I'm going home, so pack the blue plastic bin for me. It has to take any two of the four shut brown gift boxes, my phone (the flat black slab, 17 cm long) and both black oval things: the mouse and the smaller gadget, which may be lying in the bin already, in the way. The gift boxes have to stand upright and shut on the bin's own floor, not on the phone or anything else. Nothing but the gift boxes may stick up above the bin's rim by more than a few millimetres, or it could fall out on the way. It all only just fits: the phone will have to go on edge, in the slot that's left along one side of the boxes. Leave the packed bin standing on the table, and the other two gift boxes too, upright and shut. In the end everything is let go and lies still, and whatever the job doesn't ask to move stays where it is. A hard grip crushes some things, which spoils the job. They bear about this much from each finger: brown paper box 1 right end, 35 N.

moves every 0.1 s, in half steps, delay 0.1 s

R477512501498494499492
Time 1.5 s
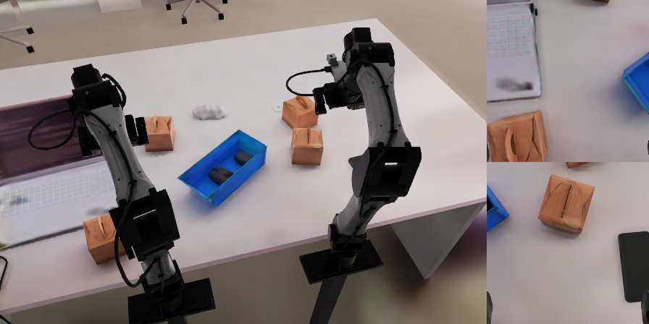C546 R560656450489590543597501523098 L424657416487588546596500528098

R453526501497490498492
R432538503493484496495
R424540505496484495500
R426538509496488495500
R427544512496488495500
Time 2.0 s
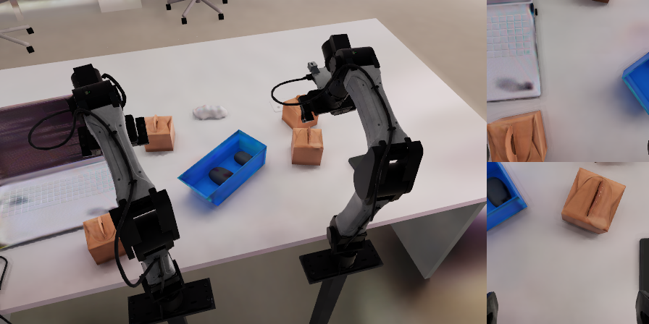C546 R547663449485592537593501536091 L424657416487588546596500528098

R428544514496490495500
R428544514496488495500
R426542513496488495500
R424542512496488495500
R425544511496488495500
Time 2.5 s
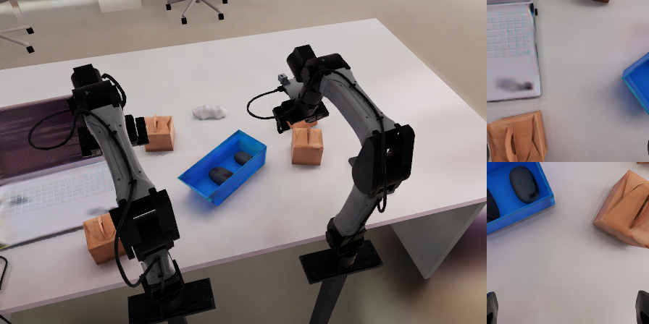C546 R531672450484594530588500547091 L424657416487588546596500528098

R425544511496488495500
R425546511497486494500
R423546510497486494500
R422544509496486495500
R422542509496486495500
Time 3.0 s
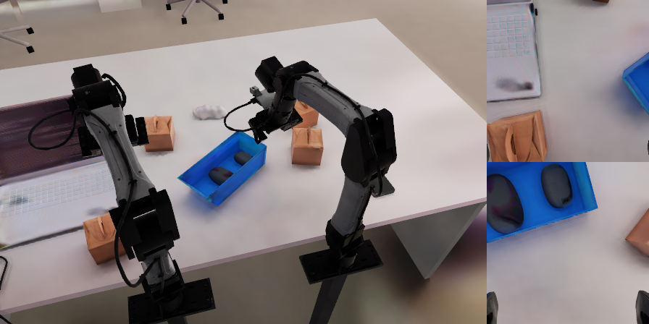C546 R515682451484596523582500557091 L424657416487588546596500528098

R421536510497486496500
R417532513499484497500
R416530515498484499500
R417530513498484499500
R421536510497484498500
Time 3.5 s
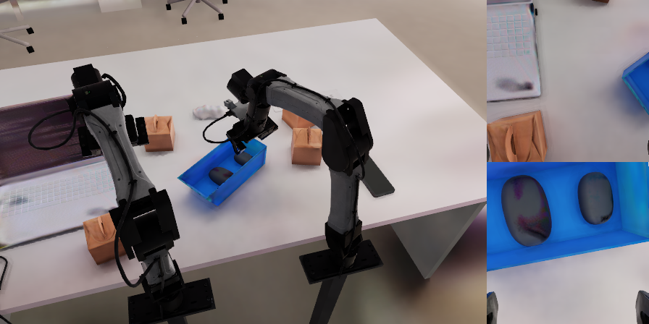C546 R500692452486598517575500566091 L424657416487588546596500528098

R425534506497482498500
R436532503497484498500
R446524502498486499500
R461514501497488501500
R468512500499490502500
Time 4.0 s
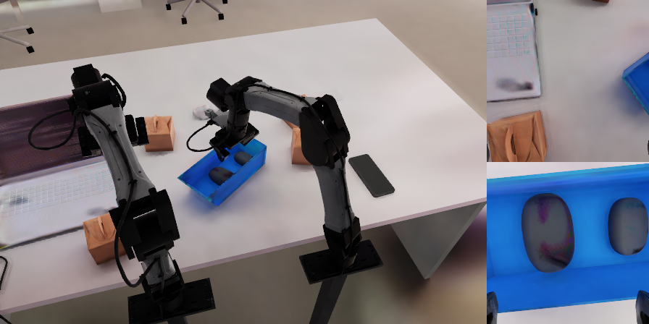C546 R489700453487598513570500572091 L424657416487588546596500528098

R472514500499490502500
R474516497497490501500
R474518497497490501500
R474516497497490501500
R476512498497492501500
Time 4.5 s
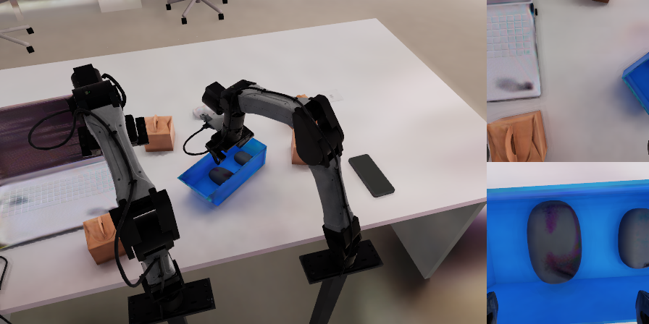C546 R487703454487598512567500574091 L424657416487588546596500528098

R476510498497492501500
R477508496497492501500
R482506495497492501500
R485502494499494502500
R487498495
